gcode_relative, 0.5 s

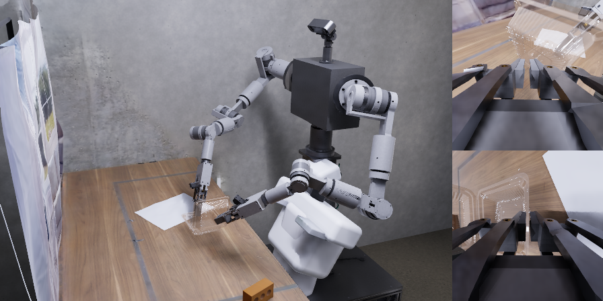R 580 113 58, 33 46 -83, 5 -88 -47, 6. L 556 339 141, 57 -60 -56, -72 -70 3, 8. Camera 1020 1681 923, -32 -88 -34, -94 34 0

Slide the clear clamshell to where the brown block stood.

T1 G91 G1 X1.3 Y-0.6 Z-18.7 A0.0 B0.0 C0.0 S5.1
T2 G91 G1 X2.1 Y-77.3 Z16.3 A12.6 B11.8 C26.5 S8.8
